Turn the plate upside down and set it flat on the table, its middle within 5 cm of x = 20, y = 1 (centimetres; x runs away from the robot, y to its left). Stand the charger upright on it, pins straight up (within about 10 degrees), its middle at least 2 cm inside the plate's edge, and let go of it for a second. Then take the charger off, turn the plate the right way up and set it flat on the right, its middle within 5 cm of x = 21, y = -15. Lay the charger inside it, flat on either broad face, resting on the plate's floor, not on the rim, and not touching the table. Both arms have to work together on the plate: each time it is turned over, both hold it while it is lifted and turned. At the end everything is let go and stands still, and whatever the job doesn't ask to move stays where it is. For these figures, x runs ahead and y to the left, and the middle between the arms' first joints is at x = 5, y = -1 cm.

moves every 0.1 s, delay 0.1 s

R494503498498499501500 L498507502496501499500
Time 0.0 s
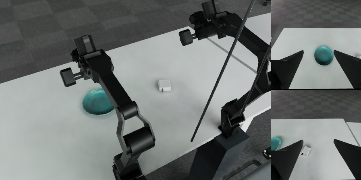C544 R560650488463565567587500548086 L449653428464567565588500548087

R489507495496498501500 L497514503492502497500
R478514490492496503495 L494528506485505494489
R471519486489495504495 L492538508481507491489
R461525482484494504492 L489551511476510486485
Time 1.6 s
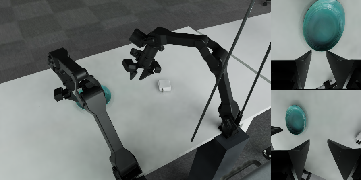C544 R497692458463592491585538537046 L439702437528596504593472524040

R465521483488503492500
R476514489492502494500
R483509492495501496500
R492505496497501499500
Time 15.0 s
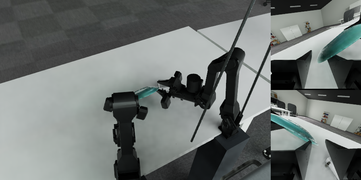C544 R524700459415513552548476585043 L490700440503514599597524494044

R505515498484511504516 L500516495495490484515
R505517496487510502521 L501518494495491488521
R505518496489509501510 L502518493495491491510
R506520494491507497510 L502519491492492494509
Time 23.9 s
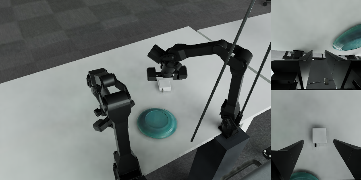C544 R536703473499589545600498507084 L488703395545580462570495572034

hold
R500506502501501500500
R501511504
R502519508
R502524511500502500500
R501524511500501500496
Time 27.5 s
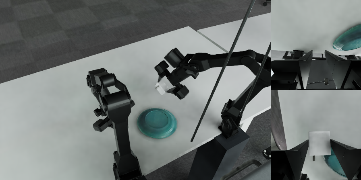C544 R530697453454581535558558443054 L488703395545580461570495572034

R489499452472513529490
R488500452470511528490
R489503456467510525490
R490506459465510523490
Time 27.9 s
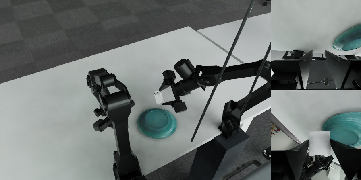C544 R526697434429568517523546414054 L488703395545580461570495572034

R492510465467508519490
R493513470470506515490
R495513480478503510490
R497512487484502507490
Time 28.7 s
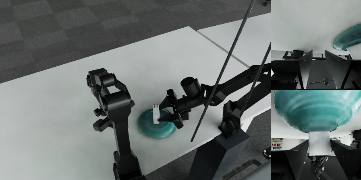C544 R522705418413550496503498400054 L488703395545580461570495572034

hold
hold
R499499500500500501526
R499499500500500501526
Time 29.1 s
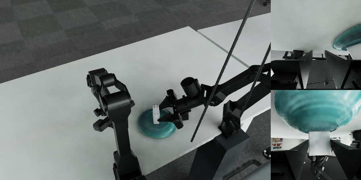C544 R522705418413550496503498400057 L488703395545580461570495572034

R500500500500500500519
hold
hold
hold
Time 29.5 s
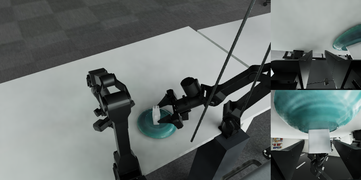C544 R522705418413549496503499400079 L488703395545580461570495572034

hold
hold
hold
hold
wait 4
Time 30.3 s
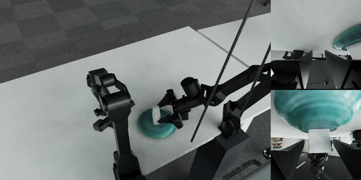C544 R522705418413549496503499400079 L488703395545580461570495572034

hold
hold
hold
hold
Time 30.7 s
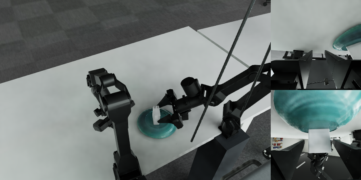C544 R522705418413549496503499400079 L488703395545580461570495572034

hold
hold
R500500500500500500463
R500500500500500500463
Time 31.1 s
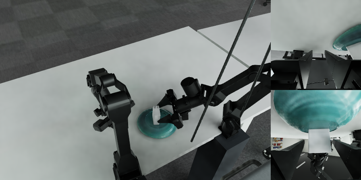C544 R522705418413549496503499400072 L488703395545580461570495572034

R500500500500500500477
R500500500500500500488
R500500500500500500489
R500500500500500500489
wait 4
R502497501501500500490
R503493502503500500490
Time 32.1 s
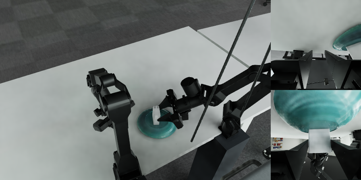C544 R522705418413549496503499400055 L488703395545580461570495572034

R510489508510499498490
R517486514517498496490
R529488522527496492490
R537490526533495489490
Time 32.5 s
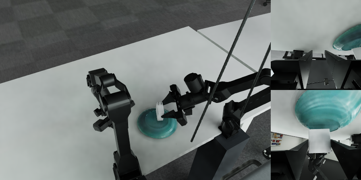C544 R529700423416554505507520402055 L488703395545580461570495572034

R542492531536495486490
R544494532536495483490
R546497533534494479490
R547498534533494476490
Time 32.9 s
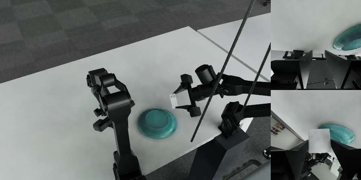C544 R545698434427564524522556420054 L488703395545580461570495572034

R548499534529494473490
R548499534527493470490
R549501535523491467490
R549503534519490465490
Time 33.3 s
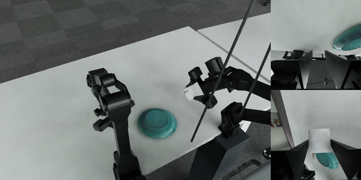C544 R564698448449574545554567449054 L488703395545580461570495572034

R544508530514486466490
R538512527510483466490
R532519522506478467490
R529523519504475468490
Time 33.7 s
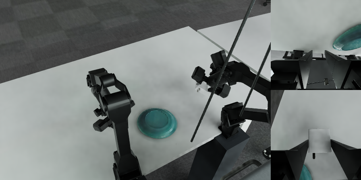C544 R581702459476583550588540476054 L488703395545580461570495572034

R524525516501476473490
R521525514499478476490
R515521510499485483490
R510517507499489489490
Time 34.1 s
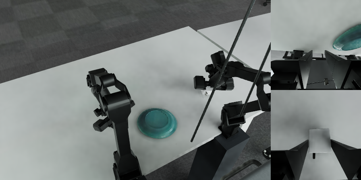C544 R590712465491588546600506508054 L488703395545580461570495572034

R504511503499495495490
R501507501
R500503500
hold
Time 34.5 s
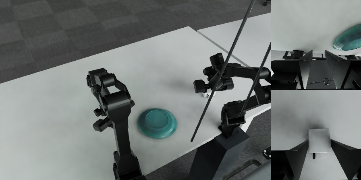C544 R592716467494589545599500515054 L488703395545580461570495572034

hold
hold
R500501499500500500525
R500501499500500500525
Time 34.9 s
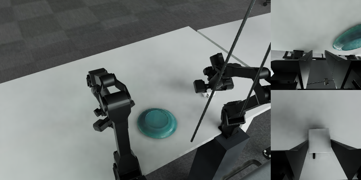C544 R592716467494589545599500515057 L488703395545580461570495572034

R500501499499500500518
hold
hold
hold
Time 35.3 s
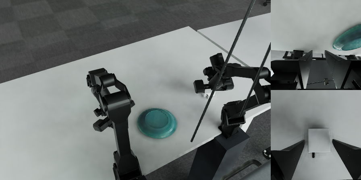C544 R592716467494590544599500515077 L488703395545580461570495572034

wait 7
R500495500
R500490500
R495483495497499501500
R490479492493498502500
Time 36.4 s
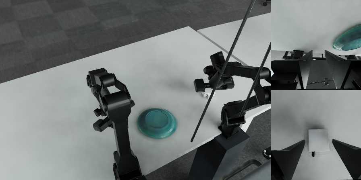C544 R591713466494590543599500515077 L488703395545580461570495572034

R480478483485496504500
R471480475479494505500
R461487465472491503491
R455495460467490501491
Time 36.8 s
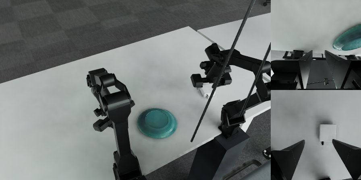C544 R583706459487597521598508520074 L488703395545580461570495572034

R452501458464490497486 L505502504499501500500
R452505457464490493492 L509505506498502500500
R457508460465493488484 L515510509497502499500
R461510462467496485493 L518514511495501498500
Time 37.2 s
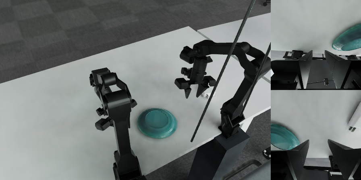C544 R562707441497594466595514528051 L491705397545579458571497570034

R471510471473500484486 L519515511494500497500
R478510477478503484500 L518514510494499498500
R488508487485505488492 L513511507496498499500
R494506493490504491500 L508508503497498499500
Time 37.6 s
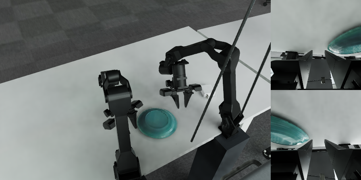C544 R552711431513578439598501522037 L498711401547574453571500571034

R498503498495503496500 L503504501
hold
hold
hold
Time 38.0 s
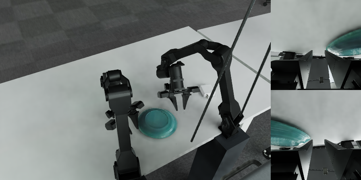C544 R552712431514575435598499520032 L499712401548573452570501572034

hold
R499503499 L501503500
R498506498 L502505501
R497511498 L504510502
R496514498 L504513502
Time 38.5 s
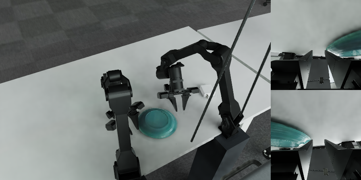C544 R551714430514575435598499520032 L499714401548573452570500571034

R497513498 L503512501
R499510499 L502510501
R500507499 L501507500
R500505500 L500505500
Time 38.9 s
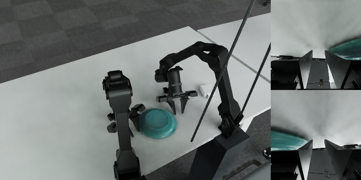C544 R551718430514575435598499520032 L500717401548574452570500571034

L500502500
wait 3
R500499499 L501499500
R499497499 L501498500
R497499497 L503499502
R495501497 L505500503
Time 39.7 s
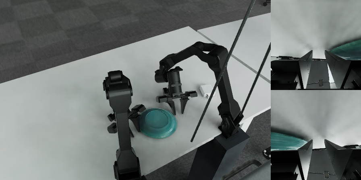C544 R550718429514575435598499520032 L501718402548573452570500571034

R494501497 L506500504
R494501498 L506500504
R495501498 L505501503
R495502497 L505501503
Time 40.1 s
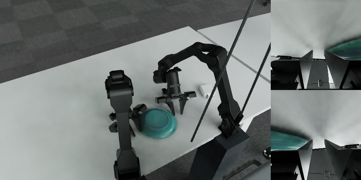C544 R549718429516575435598497520032 L502718402547574452570502571033

R495501498 L504501502
R496500498 L503501502
R497501498 L503501501
R497501498 L503500501
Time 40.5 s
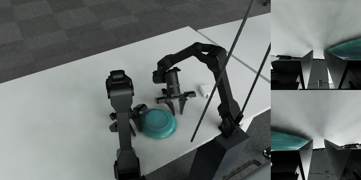C544 R549718428517575436598496521030 L502718402547574451570502571031

R497501498 L503500501
R497501498 L503501501
R497501498 L503501501
R497501498 L503500501
R497501498 L503500501
R497501498 L503501501
R497501498 L503501501
R497501498 L503500501
R497501498 L503500501
R497498498 L503498501501500500500
R497495498501500502500 L503495502502500500500
R495489501505499506500 L502489504507500501500
R493483504509499509500 L500483507513501503500
R491478509515498514500 L497478511520502505500
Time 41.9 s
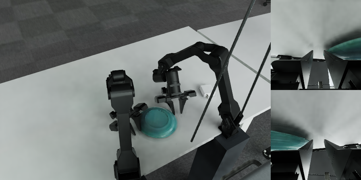C544 R549716429515578440598498522030 L502716403544578455571501571031

R490476511519497518500 L496476515525503506500
R489477513522496520500 L495476517529504507500
R489478514523496520500 L494478517530505508500
R488480515524495521500 L494480517530505509500
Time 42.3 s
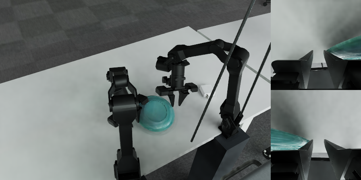C544 R545707435495594468595515529030 L498706409532594487575483563031

R488481515524494521500 L494481518530505509500
R488483515525493519500 L494483518529506510500
R488484515525493519500 L494484518529507510500
R488486515525493518500 L494486518529507511500
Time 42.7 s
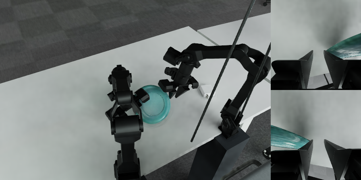C544 R542701441474597496587525542030 L495701414519596519582474551031

R488487516525493518500 L493487518529507512500
R488489516526493516500 L494489518528507513500
R488491515527493516500 L494490519528507514500
R489494515527493515500 L494493518527507514500
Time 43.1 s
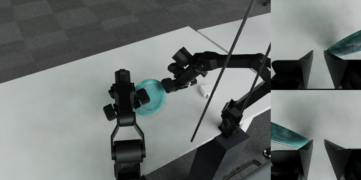C544 R538697448453584525577525559030 L492698421505585553591474532031

R488495515527493515500 L493496518527507514500
R488497515527493515500 L494497518528507514500
R488500514527492515500 L494499518528508514500
R489503514527492515500 L494502517527508515500
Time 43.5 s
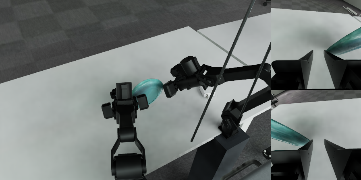C544 R534697455435559548567514573030 L488697428496560580598485516031

R489504514527492514500 L494503517527508516500
R490505512526492512500 L496505516524508515500
R491505511524493511500 L497505514522507514500
R493504507518495508500 L498503510516506510500
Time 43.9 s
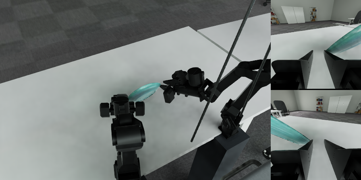C544 R530699462422527557558497581030 L484700435495528596600503504031

R494501504512496506500 L500502507512504507500
R496501500505497502500 L502502504505503503500
R497501498 L503499502
R497500497 L503499501
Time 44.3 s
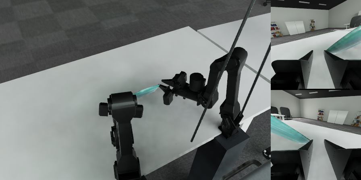C544 R529700464419514557556489582030 L483701438497514599599511502031

R498499498 L503499501
R498498498 L503498501
R497498498 L503498501
R497499497 L503499501
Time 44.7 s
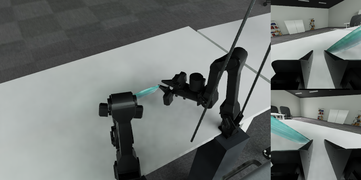C544 R529700464419514557556489582030 L483701438497515599599511501031

R497499497 L503499501
R498499498 L503499501
R498499498 L503499501
R498499498 L504499501
